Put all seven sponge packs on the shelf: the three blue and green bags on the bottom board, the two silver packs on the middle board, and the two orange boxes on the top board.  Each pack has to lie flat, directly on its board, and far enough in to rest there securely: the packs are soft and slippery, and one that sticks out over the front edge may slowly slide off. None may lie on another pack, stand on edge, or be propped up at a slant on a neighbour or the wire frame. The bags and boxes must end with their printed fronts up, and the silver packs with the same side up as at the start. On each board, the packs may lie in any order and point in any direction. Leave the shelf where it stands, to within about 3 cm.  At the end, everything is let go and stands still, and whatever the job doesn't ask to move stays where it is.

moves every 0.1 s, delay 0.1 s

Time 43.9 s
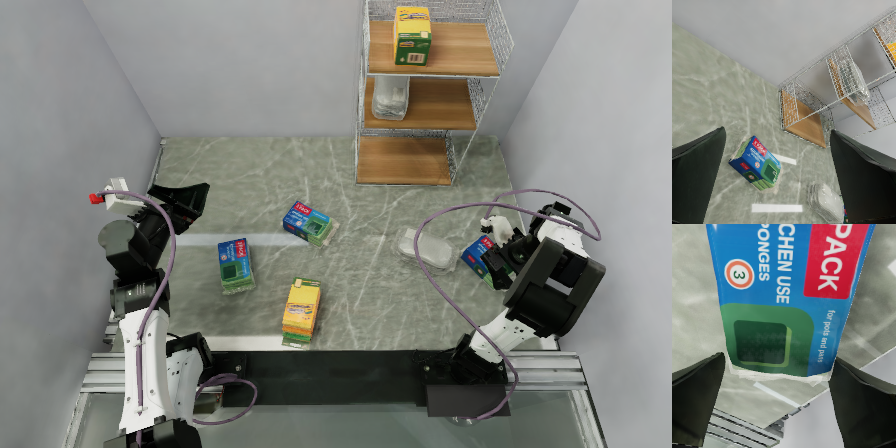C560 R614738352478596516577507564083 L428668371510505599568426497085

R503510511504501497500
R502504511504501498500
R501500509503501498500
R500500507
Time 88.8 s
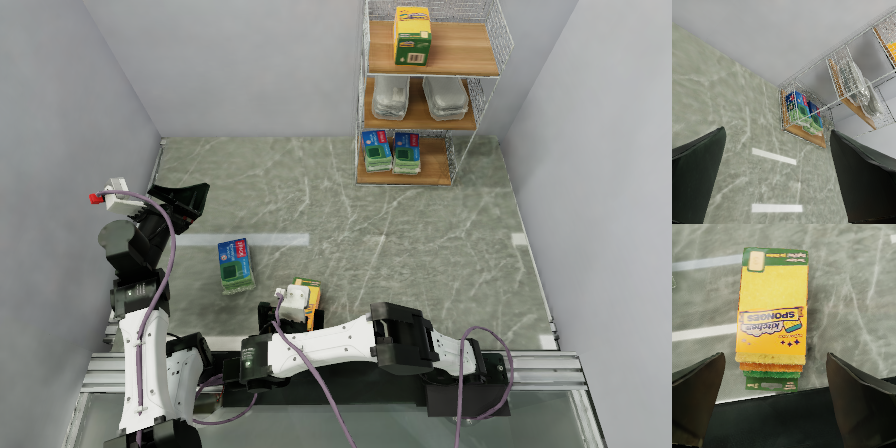C560 R484718320511552585599499488083 L428668371510505599568426497085

R500511509499503501500
R500514510499504501500
R501516509499503500500
R500515507
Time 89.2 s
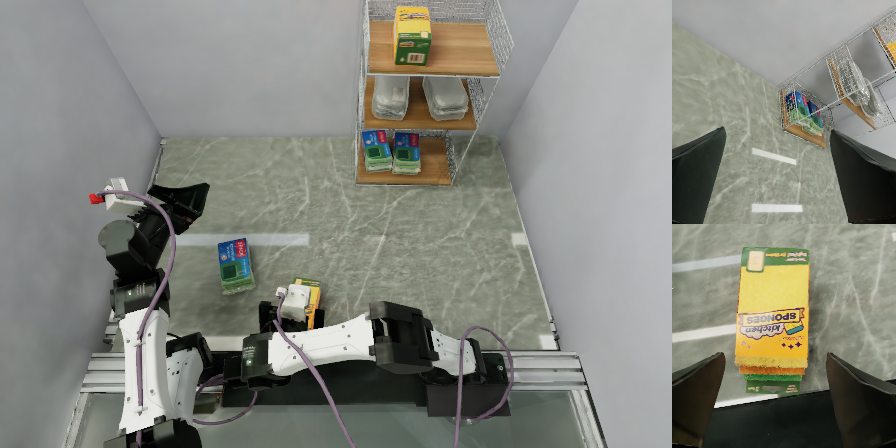C560 R484720321511552585599500487083 L428668371510505599568426497085

R500515504
R499514503
R499520503
R499526502
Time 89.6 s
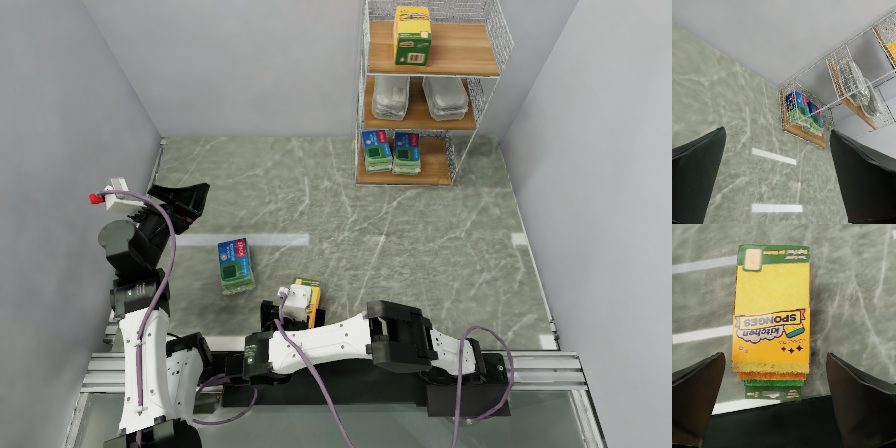C560 R484723322512552585599501486083 L428668371510505599568426497085

R500533502
R498537502
R497532502
R496526502
